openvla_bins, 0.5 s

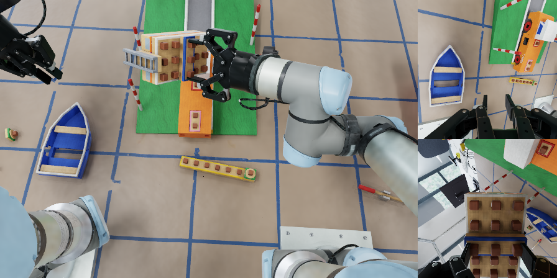R -39 -172 681, -83 -30 46, -8 89 45, 77. L -356 -143 712, 43 45 78, 90 -24 -36, 33. Camera 900, 1 -39 -92

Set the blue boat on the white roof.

131 130 130 123 134 114 110 117 138 141 131 119 137 97
